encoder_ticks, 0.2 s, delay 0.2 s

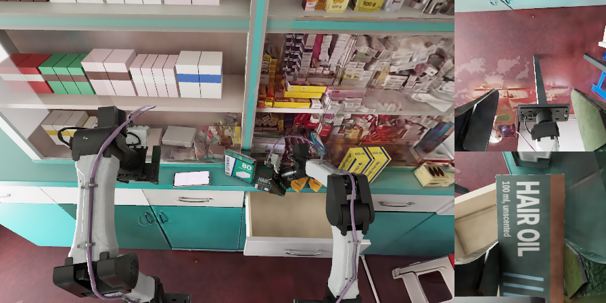R joints 6 127 91 -32 -41 -57, 463 -134 227, 20 68 -70, 95 -31 -3, 64. L joints 12 87 110 -88 6 11, 276 314 510, 44 -2 -90, -2 -100 1, 87. Camera -100 46 1067, 67 3 -75, 4 -100 0
2117,3496,3080,1682,1583,1396,64,2180,3033,3296,1050,2116,2171,87

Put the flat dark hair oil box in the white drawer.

2115,3462,3090,1657,1580,1394,58,2180,3033,3296,1050,2116,2171,87
